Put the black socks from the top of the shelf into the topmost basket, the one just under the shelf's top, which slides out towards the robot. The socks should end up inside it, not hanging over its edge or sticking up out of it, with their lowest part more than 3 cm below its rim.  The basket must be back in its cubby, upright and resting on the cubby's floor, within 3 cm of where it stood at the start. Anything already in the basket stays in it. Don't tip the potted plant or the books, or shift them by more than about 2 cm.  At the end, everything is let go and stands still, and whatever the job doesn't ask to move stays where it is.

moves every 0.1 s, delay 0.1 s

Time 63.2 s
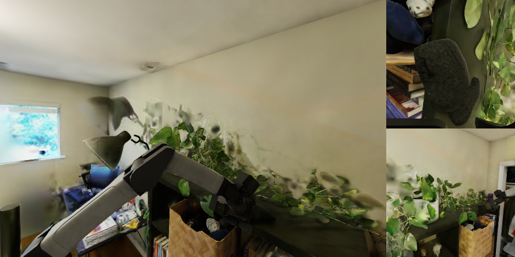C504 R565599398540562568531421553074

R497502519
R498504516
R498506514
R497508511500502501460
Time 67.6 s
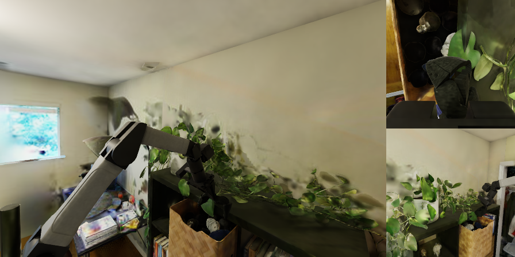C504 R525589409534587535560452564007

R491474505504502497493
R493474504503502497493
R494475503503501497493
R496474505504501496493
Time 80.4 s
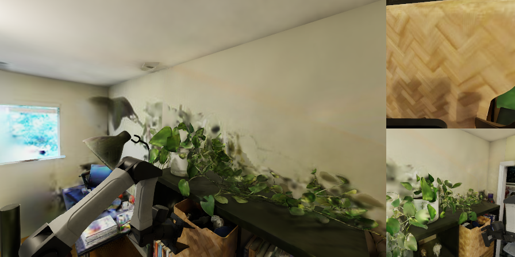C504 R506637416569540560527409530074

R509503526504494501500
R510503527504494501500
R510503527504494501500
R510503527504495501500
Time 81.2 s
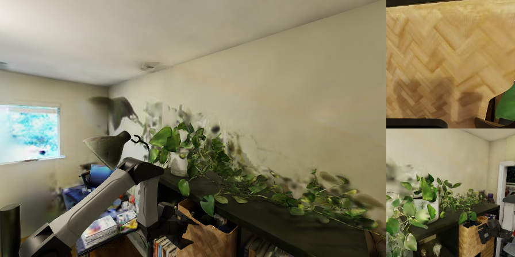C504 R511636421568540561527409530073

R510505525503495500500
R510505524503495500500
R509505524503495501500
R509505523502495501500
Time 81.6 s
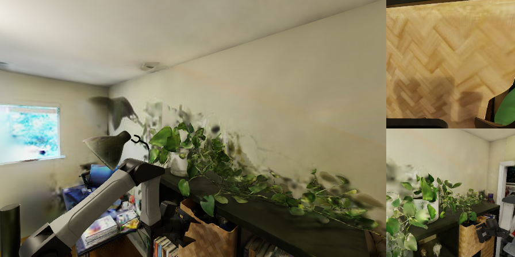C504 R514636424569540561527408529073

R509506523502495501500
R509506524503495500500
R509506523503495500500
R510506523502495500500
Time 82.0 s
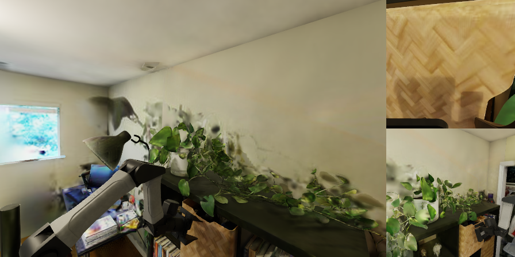C504 R516636427569540561527408529073

R509506523502494501500
R509506523502495501500
R510507523502495501500
R511507524502495500500
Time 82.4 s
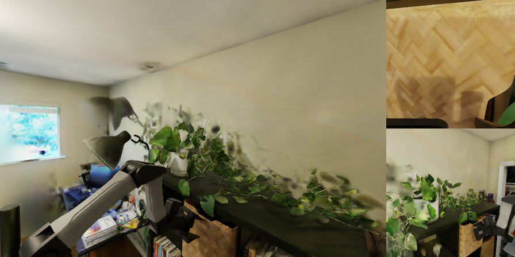C504 R519636430568540561527408529073

R512507525502495500500
R512507525502495500500
R502507514501495502500
R491507502499495504500
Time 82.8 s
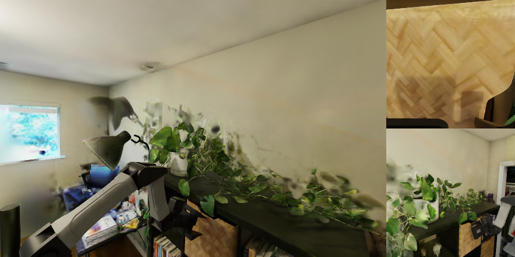C504 R522636433568540561527408529073

R484504494498495505500
R480501489497496506500
R484493492498497504500
R487489495499498503500
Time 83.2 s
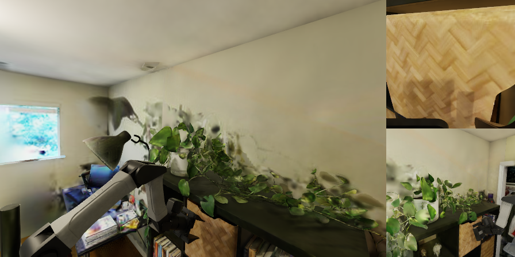C504 R517638429565545561530411533073

R489491497499498503500
R489496498499498503500
R489498499499498503500
R489499499499498503500
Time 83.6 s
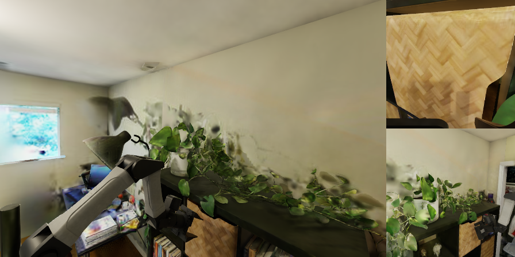C504 R515634426564547561532412535073

R489498500499498503500
R489498501500498503500
R491498502500498503500
R492500504500498503500
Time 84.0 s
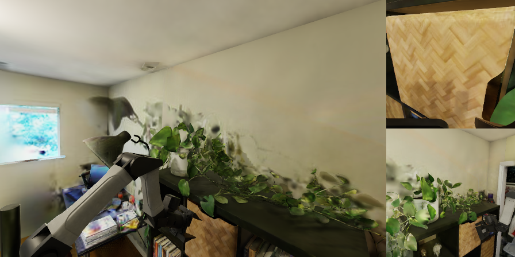C504 R513633424564549560533413536073

R493501505501498502500
R494501506501498502500
R494502506
R495501507
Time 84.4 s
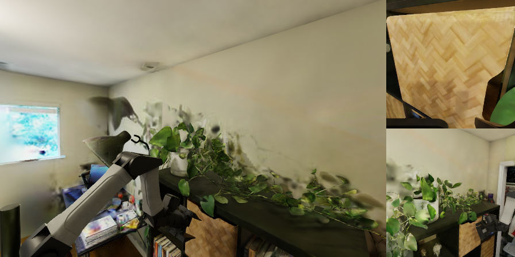C504 R513633424563549559533413537073

R496501505
R498500504
R498500503
R499499503
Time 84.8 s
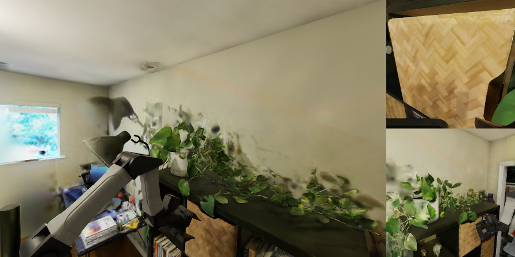C504 R512634424562550560534413537073

R500498503
R500498503
R500498503
R500498503
R500498502
R501498502
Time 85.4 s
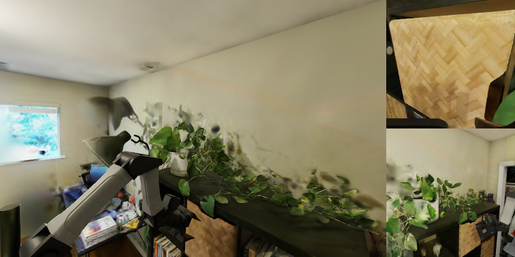C504 R512634424562550560535414537073

R501498501
R501498501
R501498501
R501498501
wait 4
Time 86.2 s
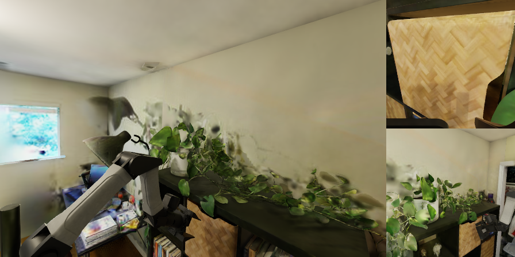C504 R512633425562550561534413536073

hold
hold
hold
hold
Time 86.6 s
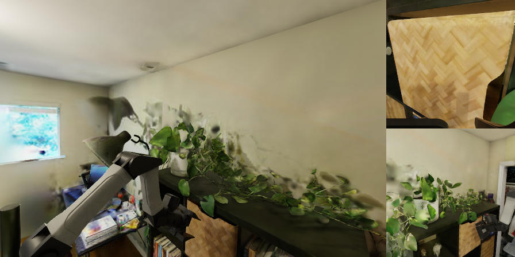C504 R512633425562550561534413536073

hold
hold
hold
hold
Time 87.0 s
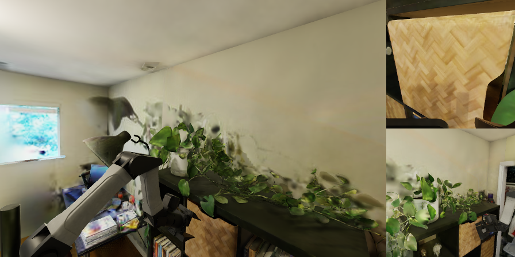C504 R512633425562550561534413536073

hold
hold
hold
hold
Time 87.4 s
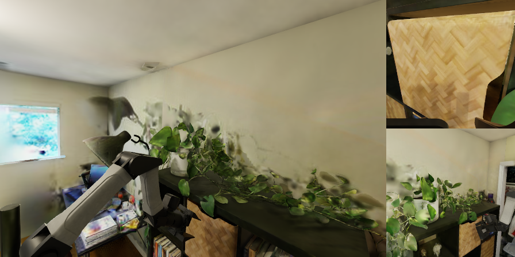C504 R512633425562550561534413536073

done
